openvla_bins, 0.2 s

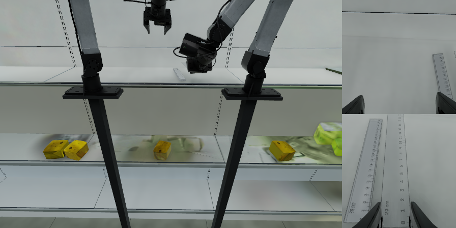R 106 -202 763, -14 6 99, 99 -9 14, 27. L -64 -373 749, -13 33 93, 99 1 14, 68. Camera 255, 0 -87 -50

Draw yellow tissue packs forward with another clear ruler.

122 129 128 128 128 128 42 128 128 128 128 128 128 178
